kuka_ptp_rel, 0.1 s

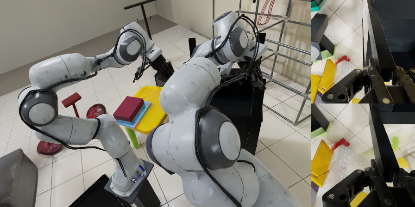R joints -39 -42 48 -131 3 105 81, 411 -254 896, 8 -45 -89, 99 16 1, 23. L joints -28 -42 13 -144 -17 116 67, 356 130 902, 9 -45 -89, 99 17 1, 24. Camera -301 -276 1455, 57 50 -65, 47 -85 -23

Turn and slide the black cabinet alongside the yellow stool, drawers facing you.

R: PTP_REL {A1 -0.63, A2 1.14, A3 0.20, A4 0.17, A5 -0.51, A6 2.37, A7 -2.42}
R: GRIP(0.2)
L: PTP_REL {A1 0.14, A2 -1.63, A3 -2.08, A4 -1.48, A5 -0.60, A6 1.25, A7 -3.66}
L: GRIP(0.0)
